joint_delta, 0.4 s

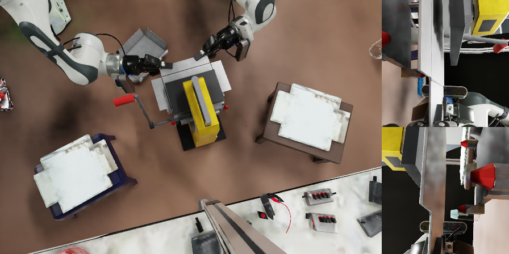R joints 10 24 24 -134 135 112 -85, 448 -27 211, 27 96 4, 6 3 -100, 3. L joints -19 15 -13 -145 -141 108 82, 437 84 211, 38 -92 0, -4 -1 100, 3. Camera 872 -43 1078, -20 5 -98, 23 97 0

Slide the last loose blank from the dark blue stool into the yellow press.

R503554486571472526527497 L514558520565553502470497
